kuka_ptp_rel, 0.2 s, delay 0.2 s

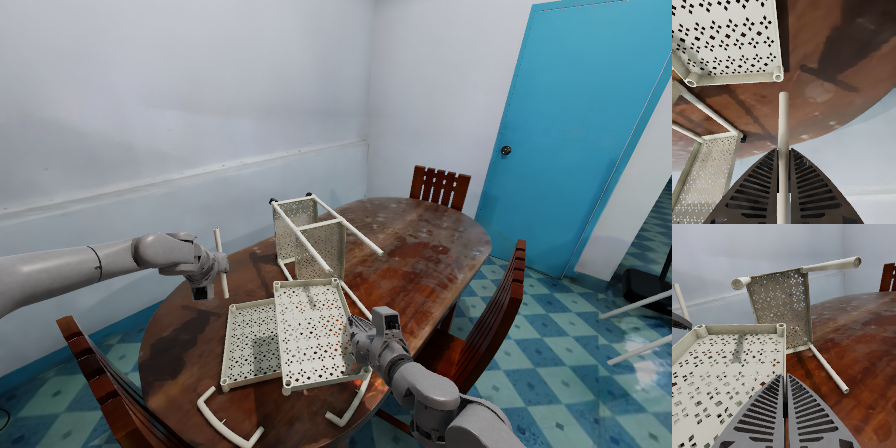R joints -59 -28 -28 -120 37 -24 -23, 585 -26 165, 87 33 -36, 29 -94 -17, 2. L joints -20 61 88 -83 75 -18 -33, 770 391 186, 74 13 -67, -17 98 -1, 13. Base. Camera 45 24 728, 89 -1 -45, 0 -100 1

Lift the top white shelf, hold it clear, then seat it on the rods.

R: PTP_REL {A1 -7.13, A2 -9.22, A3 3.20, A4 -2.26, A5 -8.55, A6 6.91, A7 -0.30}
R: GRIP(0.0)
L: PTP_REL {A1 0.91, A2 -0.86, A3 0.32, A4 1.28, A5 0.47, A6 0.99, A7 0.68}
L: GRIP(0.0)
